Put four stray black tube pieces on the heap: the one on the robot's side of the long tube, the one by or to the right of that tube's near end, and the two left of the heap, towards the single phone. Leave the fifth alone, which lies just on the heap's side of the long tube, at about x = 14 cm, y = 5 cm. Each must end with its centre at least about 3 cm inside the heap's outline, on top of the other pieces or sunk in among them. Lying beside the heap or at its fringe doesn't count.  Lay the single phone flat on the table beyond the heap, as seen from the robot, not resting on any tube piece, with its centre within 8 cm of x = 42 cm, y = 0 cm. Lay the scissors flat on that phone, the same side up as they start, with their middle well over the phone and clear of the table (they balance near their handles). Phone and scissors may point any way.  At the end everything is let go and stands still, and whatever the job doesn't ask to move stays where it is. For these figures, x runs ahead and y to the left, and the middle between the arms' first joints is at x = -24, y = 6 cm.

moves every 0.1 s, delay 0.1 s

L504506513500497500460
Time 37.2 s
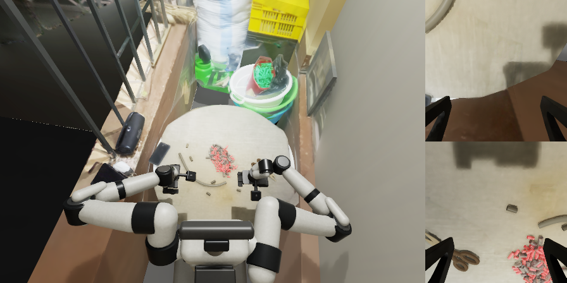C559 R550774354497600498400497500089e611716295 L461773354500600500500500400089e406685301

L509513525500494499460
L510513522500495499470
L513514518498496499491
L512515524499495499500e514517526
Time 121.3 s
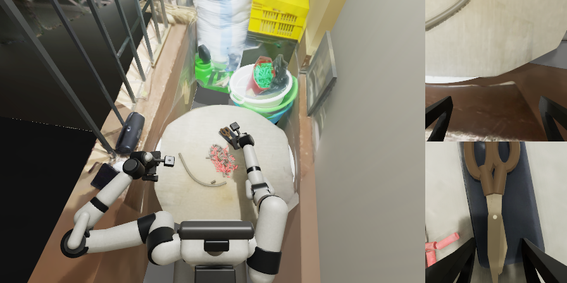C559 R539808434474587543586500551046e554740331 L443758363517599501500501400086e398711280

hold
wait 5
R500497500
R500494500
R499488500
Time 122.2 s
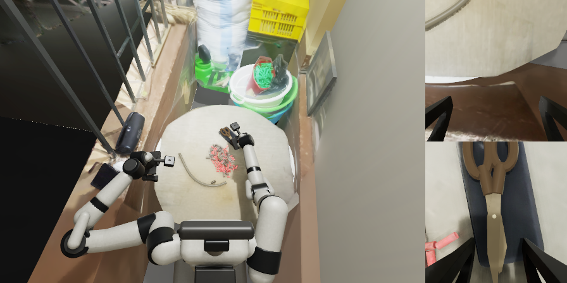C559 R540807434475587543586500550046e555740331 L443758363517599501500501400086e398711280

R500484500
R503475495
R506466491
R515470485
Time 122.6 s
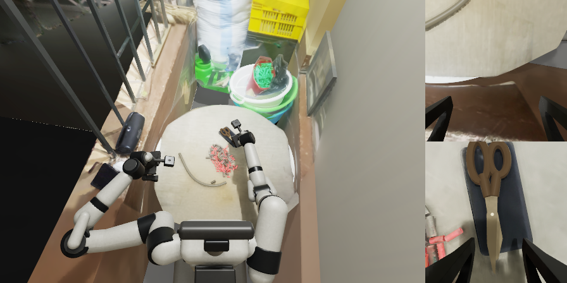C559 R541798434476587544587499550046e558741329 L443758363517599501500501400086e398711280

R522480478
R523491473
R515497479
R511496484
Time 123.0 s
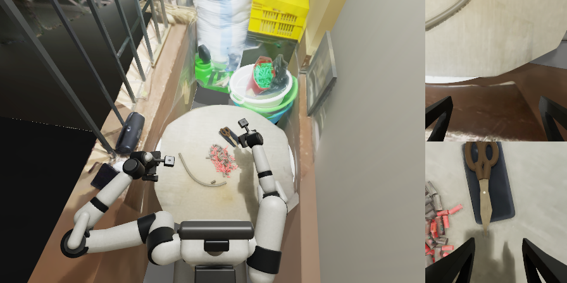C559 R549789427476586544587499549046e568744323 L443758363517599501500501400086e398711280

R509495485
R511495486
R510498488
R507498490
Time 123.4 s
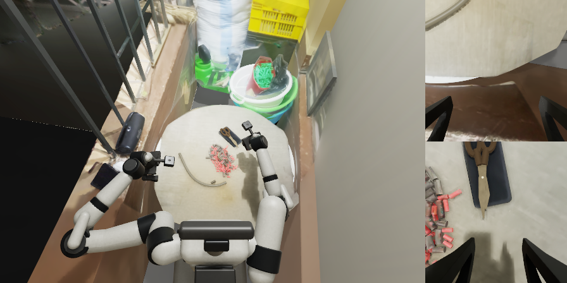C559 R553787422476586544587499550046e573745319 L443758363517599501500501400086e398711280

R504498492
R503498493
R503499494
R502499495
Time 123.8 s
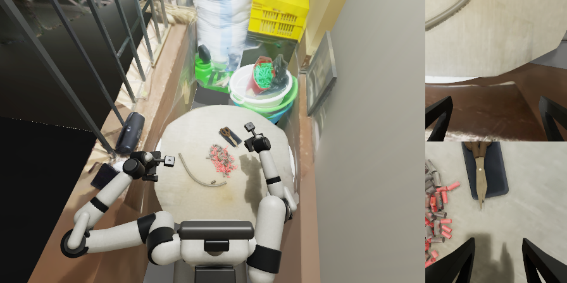C559 R556786419476587544587499550046e576746317 L443758363517599501500501400086e398711280

R501500495
R501499495
R502499495
R500499496
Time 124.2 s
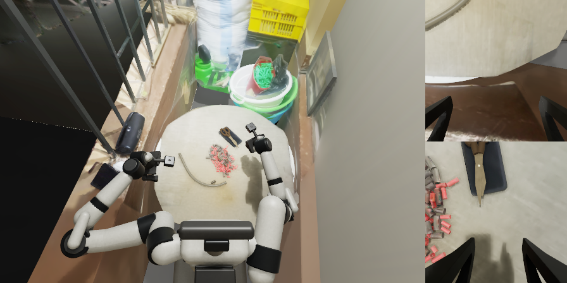C559 R557785418476587544587499550046e577746316 L443758363517599501500501400086e398711280

R499500498
R497501498
R497500499
R497500499
R497500499
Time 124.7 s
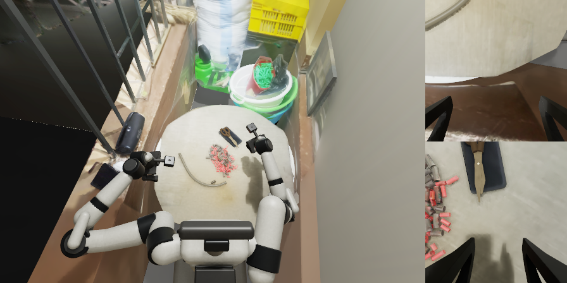C559 R558785417476587544587499550046e578746315 L443758363517599501500501400086e398711280

hold
hold
hold
hold
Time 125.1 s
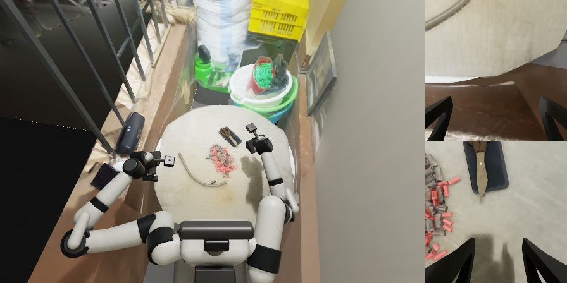C559 R557785417475587543586500550046e578746315 L443758363517599501500501400086e398711280

hold
hold
hold
hold
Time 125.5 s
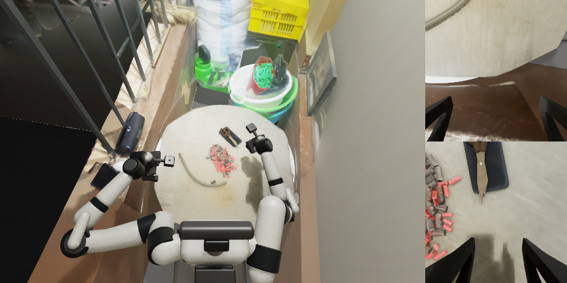C559 R557785417475587543586500550046e578746315 L443758363517599501500501400086e398711280

hold
hold
hold
hold
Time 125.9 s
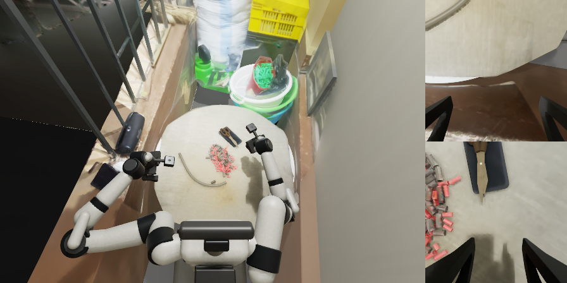C559 R557785417475587543586500550046e578746315 L443758363517599501500501400086e398711280

done
